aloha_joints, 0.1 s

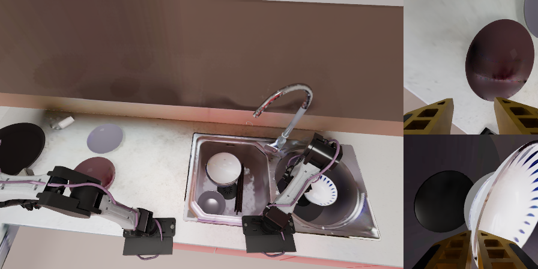R joints -38 127 27 35 27 -46, 182 -468 91, 2 -59 -81, 3 -81 59, 4. L joints 84 107 96 -81 24 35, 102 559 370, 40 -9 -91, 69 -63 36, 40. Camera -169 27 1145, 54 -1 -84, -2 -100 -1
[1.466, 1.871, 1.674, -1.422, 0.412, 0.608, 0.43, -0.660, 2.218, 0.477, 0.607, 0.468, -0.806, 0.04]

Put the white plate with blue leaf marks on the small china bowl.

[1.466, 1.871, 1.674, -1.422, 0.412, 0.608, 0.43, -0.652, 2.278, 0.493, 0.639, 0.484, -0.798, 0.00]
